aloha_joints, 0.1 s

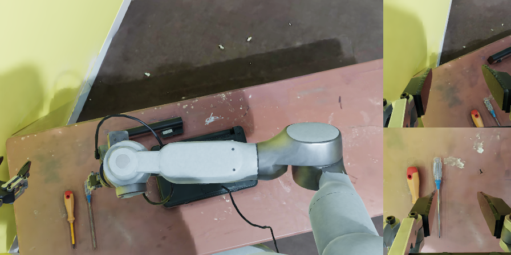R joints -20 80 -55 90 130 -9 66, 297 188 87, 0 31 -95, 1 -95 -31, 49. L joints 59 19 28 -127 -80 -13 -10, 356 340 270, 66 -24 -71, -34 -94 0, 56. Camera 130 -7 1238, 23 -4 -97, -18 -98 0
[1.021, 0.331, 0.485, -2.224, -1.403, -0.219, -0.168, 0.56, -0.345, 1.400, -0.966, 1.565, 2.265, -0.159, 1.154, 0.49]

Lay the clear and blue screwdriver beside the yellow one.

[1.021, 0.331, 0.485, -2.224, -1.403, -0.219, -0.168, 0.56, -0.341, 1.394, -0.959, 1.579, 2.268, -0.157, 1.155, 0.50]
